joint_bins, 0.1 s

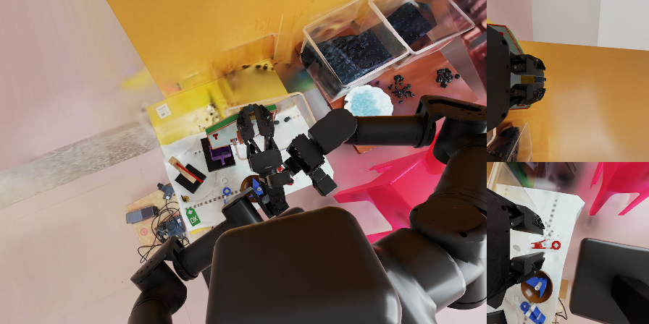R joints 137 -116 -108 -120 49 -41 69, 255 -218 60, 0 0 -100, -18 98 0, 47. L joints -27 15 -79 -112 9 6 69, 408 -125 354, 95 -18 26, -19 -98 0, 16. Camera 158 26 900, 24 -13 -96, -45 -89 1

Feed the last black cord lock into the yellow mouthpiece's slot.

128 128 128 128 128 128 128 147 128 128 128 128 128 128 128 0
